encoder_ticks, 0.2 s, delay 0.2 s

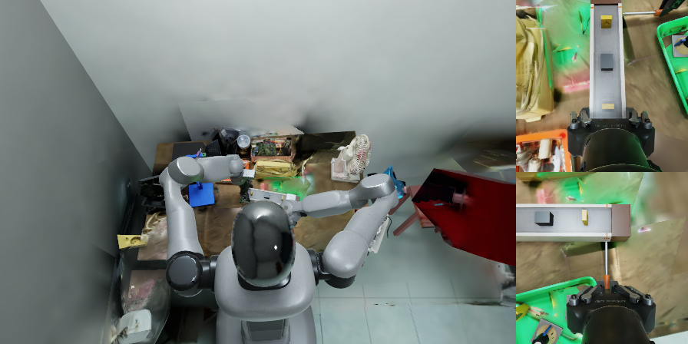R joints 5 52 -89 112 143 13 62, 333 -134 40, 18 -4 -98, -25 -97 -1, 11. L joints 161 77 -71 -63 -55 9 39, 504 34 25, -6 -25 -97, -97 26 0, 65. Camera -193 9 1502, 49 -1 -87, -6 -100 -2
2102,2638,1038,3326,3673,2194,2758,11,3885,2925,1245,1331,1419,2154,2491,65

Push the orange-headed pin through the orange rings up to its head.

2107,2635,1043,3314,3679,2178,2753,0,3886,2926,1244,1332,1418,2151,2494,24
